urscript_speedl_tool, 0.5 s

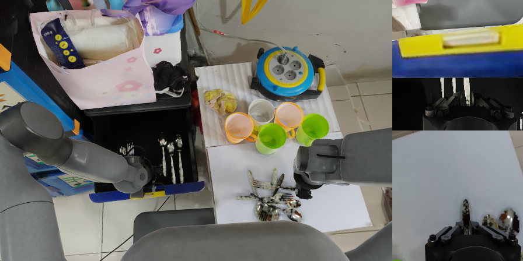R 316 965 173, 10 99 -1, -16 1 -99, 13. L -140 1148 285, 21 94 28, -98 22 0, 22. Camera 976, 0 93 36, 100 0 0

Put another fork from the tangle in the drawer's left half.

speedl(in_tool([-0.001, -0.001, -0.023, 0.00, 0.00, 0.00]), a=5) # right
rq_move(255) # right
speedl(in_tool([0.000, 0.000, 0.000, 0.00, 0.00, 0.00]), a=5) # left
rq_move(190) # left
